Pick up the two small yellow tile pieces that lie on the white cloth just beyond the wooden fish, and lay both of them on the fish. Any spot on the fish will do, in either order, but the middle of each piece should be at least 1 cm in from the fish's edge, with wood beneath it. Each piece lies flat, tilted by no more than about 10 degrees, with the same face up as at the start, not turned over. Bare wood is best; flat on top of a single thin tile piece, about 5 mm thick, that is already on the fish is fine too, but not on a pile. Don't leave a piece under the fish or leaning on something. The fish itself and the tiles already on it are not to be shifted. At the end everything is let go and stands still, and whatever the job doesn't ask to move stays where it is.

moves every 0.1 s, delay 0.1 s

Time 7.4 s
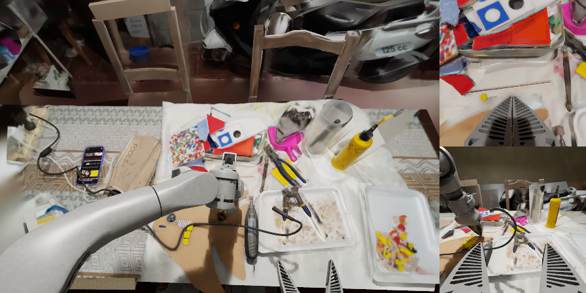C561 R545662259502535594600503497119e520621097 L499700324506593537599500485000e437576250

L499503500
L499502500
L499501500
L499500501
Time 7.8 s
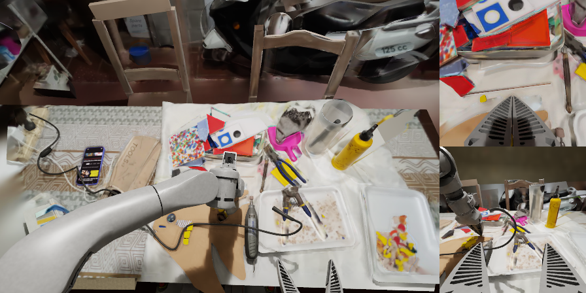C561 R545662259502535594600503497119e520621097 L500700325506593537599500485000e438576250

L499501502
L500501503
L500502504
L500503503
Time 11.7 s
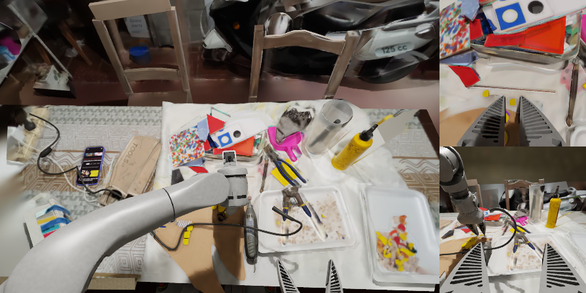C561 R545662259502535594600503497119e520621097 L499700325498593537600500505028e442578249

L499502502
L499501502
L500502501
L500502501
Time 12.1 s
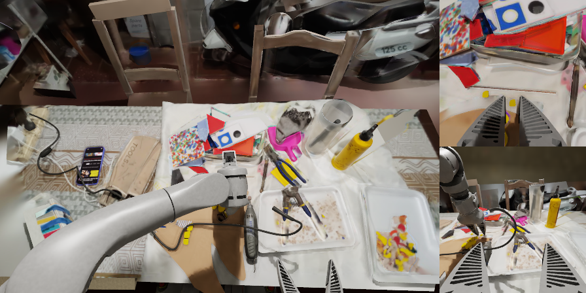C561 R545662259502535594600503497119e520621097 L499700325498593537600500505028e442578249

L500502501
L500501502
L500501502
L500500500
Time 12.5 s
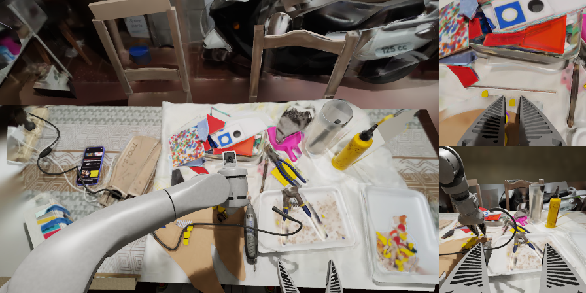C561 R545662259502535594600503497119e520621097 L499701325499593537600499505028e443578249

hold
L500499500
L500498500
hold
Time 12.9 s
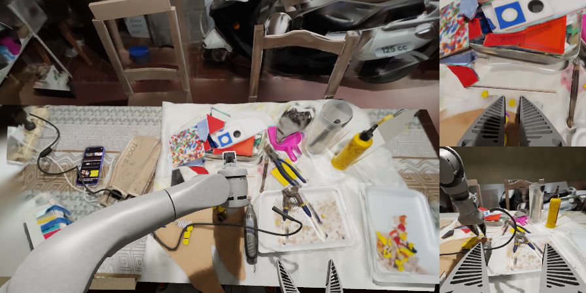C561 R545662259502535594600503497119e520621097 L499701325499593537600499505028e443578249

hold
L499499500500500500471
L499499500500500500471
L500499500500500500490
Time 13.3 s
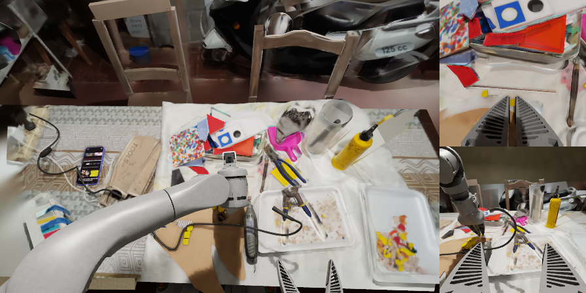C561 R545662259502535594600503497119e520621097 L499701325499593537600499505011e442578249

L500499500500500500490
L500499500500500500490
L500495500
L500490500
L490482492
L480476482
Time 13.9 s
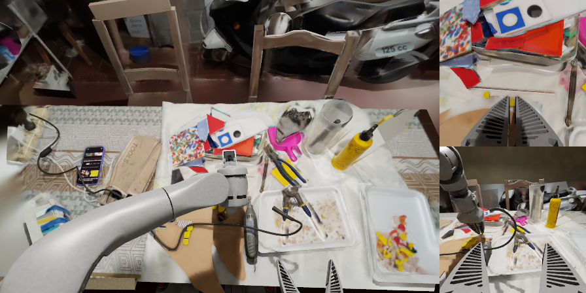C561 R545662259502535594600503497119e520621097 L498698325498593538600500505011e440576249

L473481480
L471490480
L476496484
L476499485
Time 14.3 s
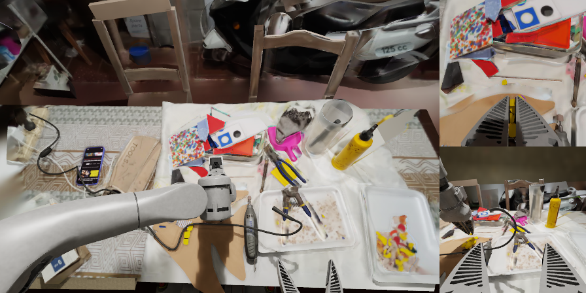C561 R545662259502535594600503497119e520621097 L489692316499593537600499505011e426568250

L476503484e482487497
L477504485e487486496
L490498493
L493503494
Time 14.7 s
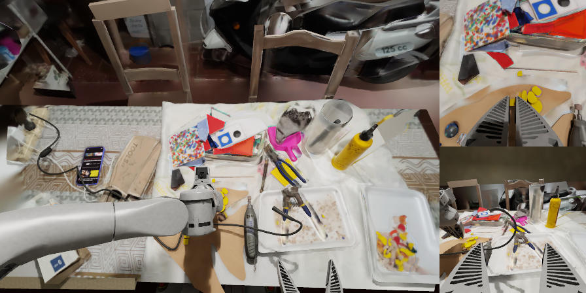C561 R545662259502535594600503497119e520621097 L480693311498593538600500505011e418564250

L493509493
L493509494
L495508495e503496499
L496507496e505495499
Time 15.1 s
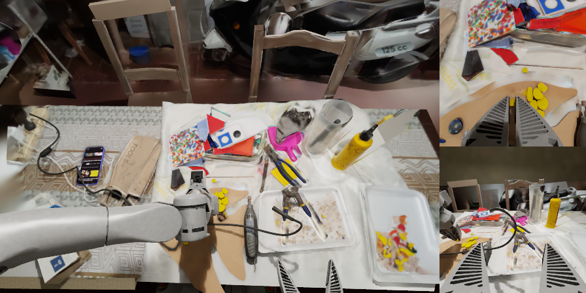C561 R545662259502535594600503497119e520621097 L477696308498593537600500505011e416564250

L499502498
L498504496
L497505496
L497505497
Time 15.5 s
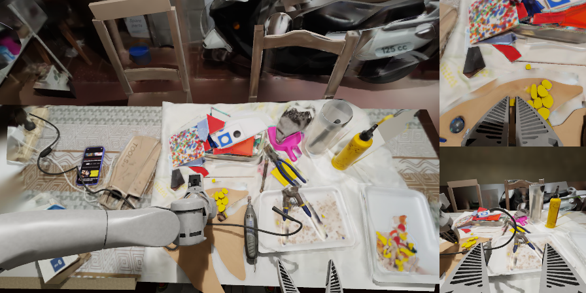C561 R545662259502535594600503497119e520621097 L475697307498593537600500505011e417563249

L498504498
L499503499
L500502500
L500502500e504498500
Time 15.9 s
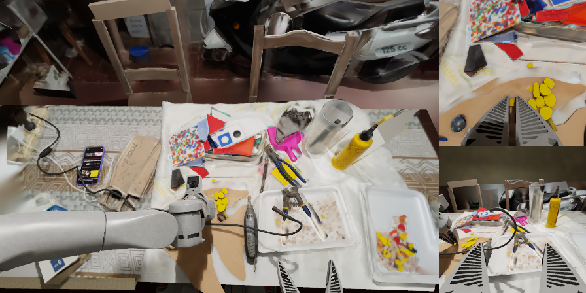C561 R545662259502535594600503497119e520621097 L474698306498593537600500505011e416563249

L500502500
hold
hold
hold
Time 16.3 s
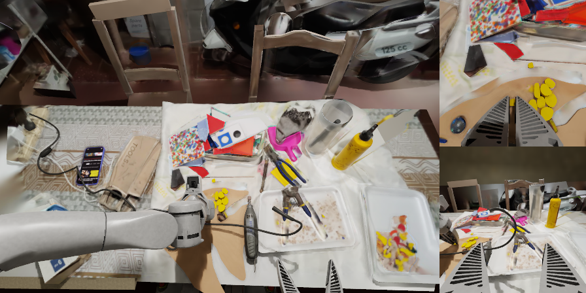C561 R545662259502535594600503497119e520621097 L474699307498593538600500505011e417562249

L501502499
L501503500
L499503500
L498503500
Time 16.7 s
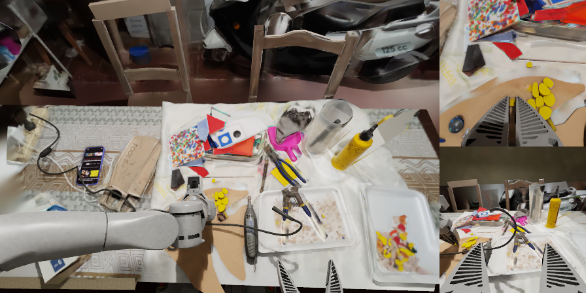C561 R545662259502535594600503497119e520621097 L475699306499593538600499505011e417562249

L498502500500499501519
L498502500500499501519
L497501500500500500515
L497501500
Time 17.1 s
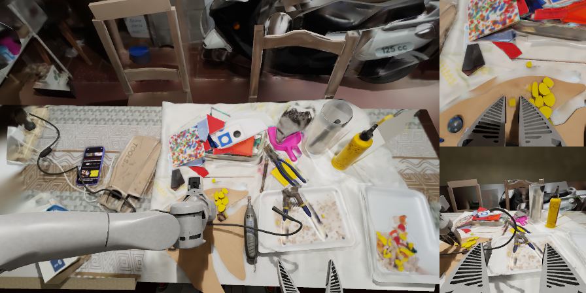C561 R545662259502535594600503497119e520621097 L475699306499593538600499505027e418563249

hold
hold
hold
L501496500
L501491501
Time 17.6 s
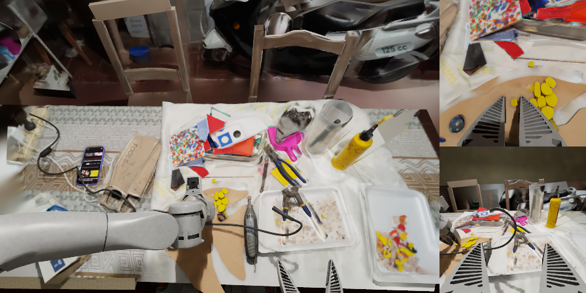C561 R545662259502535594600503497119e520621097 L474699306499593537600499505027e417562249

L506483515
L511477528
L512485536
L511495532
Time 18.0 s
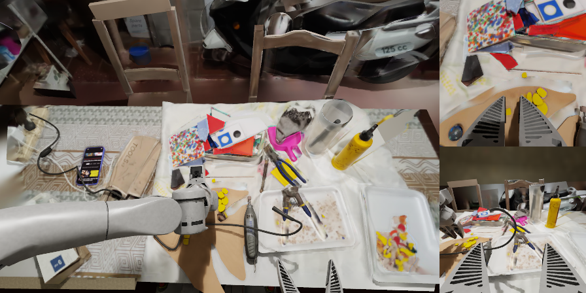C561 R545662259502535594600503497119e520621097 L478693314499593538600499505027e420561249

L511502524
L509502514
L507506510e507514503
L506509509e506517503
